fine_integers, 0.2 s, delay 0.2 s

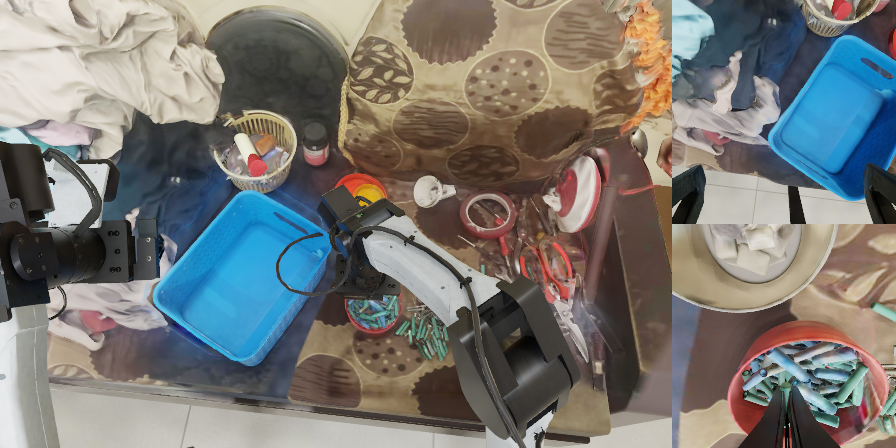R 301 -38 52, -2 -1 -100, -6 -100 1, 5. L 273 279 316, 48 1 -88, 2 -100 0, 98. Camera 27 3 858, 45 1 -89, 0 -100 -2
30128,-3768,5150,31328,-898,-239,471,27333,27918,31619,-30439,-382,-7694,9820

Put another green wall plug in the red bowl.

30097,-3786,5424,31326,-894,-237,2432,27326,27915,31625,-30439,-380,-7696,9820
